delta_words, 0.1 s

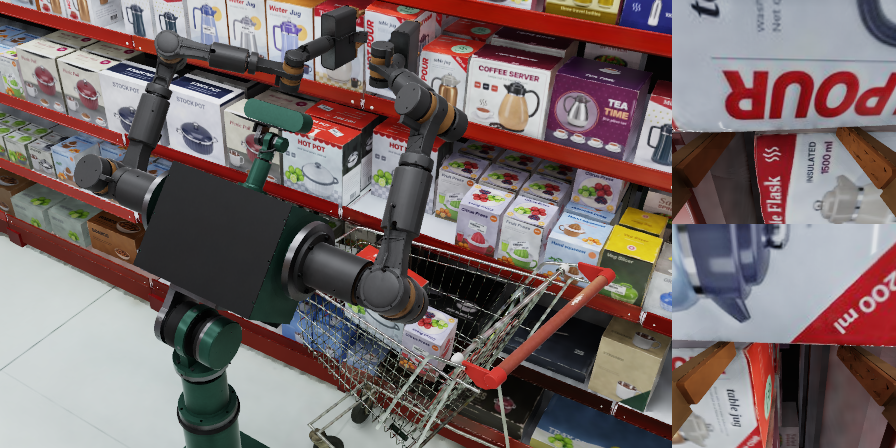R 209 693 1850, 39 0 92, 2 -100 -1, 72. L 72 691 1942, 62 0 79, -1 100 0, 72. Base. Head 0 30. Camera 1237, 0 56 83, 100 0 0

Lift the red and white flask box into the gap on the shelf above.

R left 5 down 1 away 1 ccw 1 close 1 L right 3 near 3 cw 1 close 1 B500500500 E500501
